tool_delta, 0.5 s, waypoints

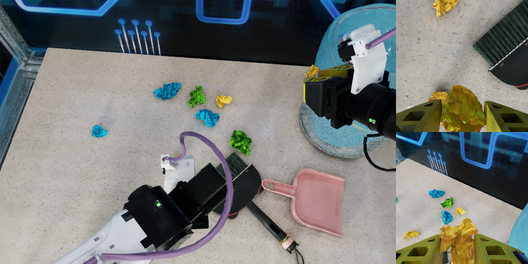R 193 421 301, -44 49 75, 87 4 49, 24. L -26 644 153, 4 93 36, 100 -5 4, 35. Camera 759, 1 90 44, 100 -1 0

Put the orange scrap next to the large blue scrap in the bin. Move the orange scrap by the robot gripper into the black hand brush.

R532672485444512524496 L417620504497501512496
